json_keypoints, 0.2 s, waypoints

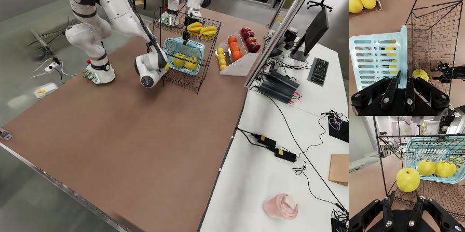R 351 -335 94, -31 81 -50, 94 35 -1, 63. L 437 -94 230, 1 -25 -97, 6 -97 25, 22. Camera 862 -1146 877, -22 53 -82, 88 47 7
{"right": {"points": [387.6, -432.8, 153.6, 312.2, -349.7, 94.4, 389.6, -321.0, 93.7]}, "left": {"points": [436.0, -63.9, 346.6, 438.2, -114.3, 235.7, 435.7, -73.5, 225.2]}}

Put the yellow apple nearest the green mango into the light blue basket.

{"right": {"points": [387.4, -391.9, 125.4, 316.9, -304.0, 69.3, 389.3, -279.3, 69.1]}, "left": {"points": [439.5, -61.7, 335.0, 442.5, -99.9, 220.9, 440.8, -80.6, 216.1]}}
